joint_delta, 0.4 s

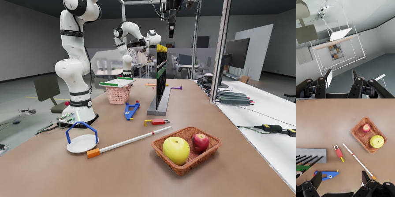R joints 1 5 -3 -78 0 81 -1, 560 -540 526, -3 0 -100, -1 -100 0, 88. L joints 29 -20 -51 -123 -71 45 -32, 135 166 533, -92 -37 -13, 32 -89 32, 49. Camera 556 -1301 454, -14 94 -32, 99 14 0

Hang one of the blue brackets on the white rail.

L493553484450458494466501
